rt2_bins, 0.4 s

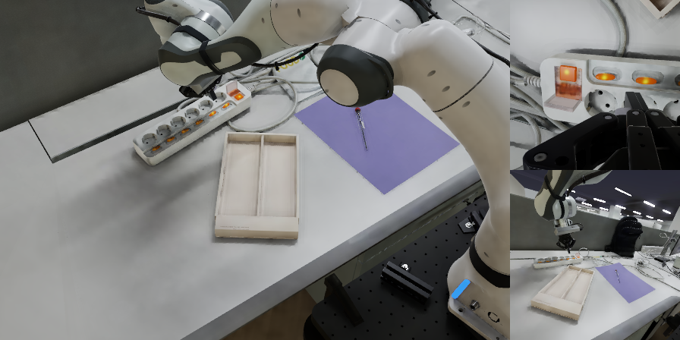R 729 169 98, 3 -27 -96, -11 96 -27, 0. Camera -228 680 1115, 53 -35 -77, -56 -83 0

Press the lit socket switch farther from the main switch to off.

0 125 127 117 128 128 128 255
